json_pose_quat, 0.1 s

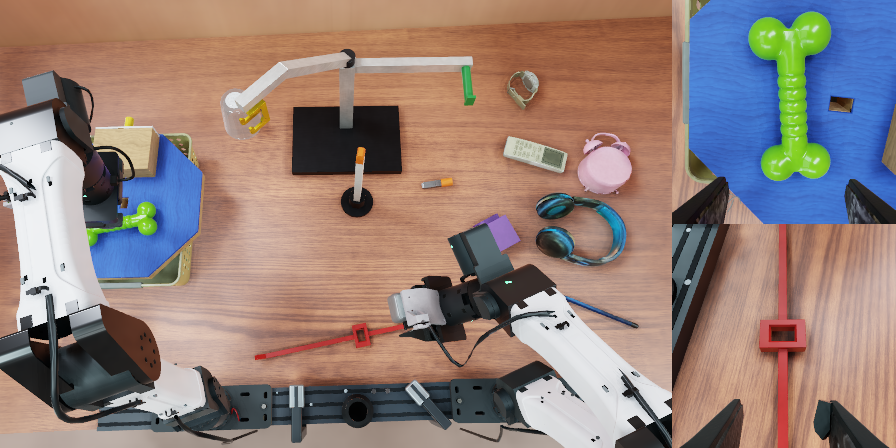R 129 -73 85, -13 69 -71, 99 16 -2, 41. L 297 382 209, 1 20 -98, 100 9 3, 56. Camera 33 31 895, 32 0 -95, -2 -100 -1
{"right": {"position": [0.129, -0.073, 0.085], "rotation": [0.296, -0.600, -0.703, -0.241], "gripper": 0.041}, "left": {"position": [0.297, 0.382, 0.209], "rotation": [0.066, -0.671, -0.734, -0.079], "gripper": 0.056}}

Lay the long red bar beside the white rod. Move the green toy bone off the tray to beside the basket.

{"right": {"position": [0.127, -0.072, 0.078], "rotation": [0.297, -0.594, -0.708, -0.240], "gripper": 0.040}, "left": {"position": [0.305, 0.389, 0.205], "rotation": [0.062, -0.652, -0.752, -0.071], "gripper": 0.055}}
